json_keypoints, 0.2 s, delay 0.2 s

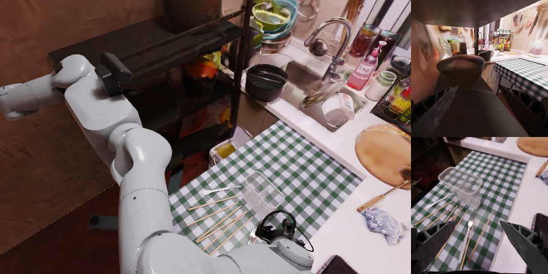R 247 -504 194, 49 27 -83, 45 -89 -3, 82. L 250 406 210, 90 -36 -26, -37 -93 0, 83. Camera -65 -520 966, 39 48 -79, 78 -63 0
{"right": {"points": [187.9, -537.2, 293.1, 223.9, -458.8, 195.3, 270.0, -549.9, 192.6]}, "left": {"points": [142.4, 449.0, 240.6, 231.0, 358.2, 210.0, 269.2, 453.4, 209.8]}}

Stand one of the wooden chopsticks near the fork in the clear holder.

{"right": {"points": [184.5, -525.3, 229.4, 229.1, -450.0, 132.8, 263.8, -545.9, 128.0]}}
